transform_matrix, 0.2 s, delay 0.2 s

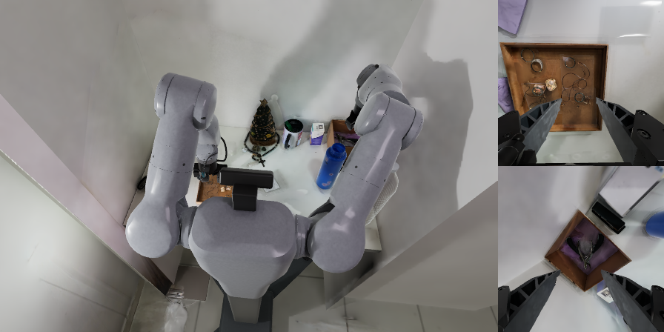R 564 -386 176, 23 -8 -97, -62 75 -21, 64. L 342 174 35, 0 1 -100, -5 100 1, 58. Camera -249 -34 944, 59 5 -80, 9 -100 0
right matrix: -0.747 -0.623 0.233 0.564 -0.653 0.753 -0.080 -0.386 -0.126 -0.212 -0.969 0.176; gripper: 0.064
left matrix: -0.999 -0.054 0.002 0.342 -0.054 0.999 0.010 0.174 -0.002 0.010 -1.000 0.035; gripper: 0.058

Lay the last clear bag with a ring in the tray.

right matrix: -0.746 -0.623 0.234 0.564 -0.653 0.753 -0.080 -0.386 -0.127 -0.213 -0.969 0.176
left matrix: -0.999 -0.053 -0.004 0.339 -0.053 0.999 0.005 0.173 0.004 0.005 -1.000 0.031
